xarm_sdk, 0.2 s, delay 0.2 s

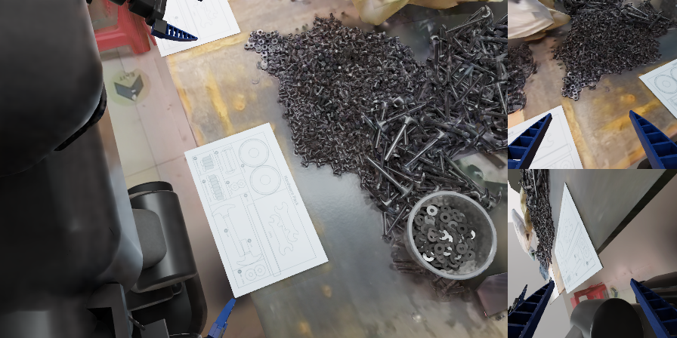R 112 -224 49, 59 63 -51, -34 -38 -86, 102. L 247 412 181, 75 -31 -58, -39 -92 -1, 102. Camera 179 -212 947, 10 29 -95, 95 -32 0
right.set_servo_cartesian([112.3, -224.4, 48.9, -120.5, -0.7, -42.9])
right.set_gripper_position(845)
left.set_servo_cartesian([246.6, 412.0, 180.9, -179.5, -54.5, -23.4])
left.set_gripper_position(850)

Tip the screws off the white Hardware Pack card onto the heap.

finish()
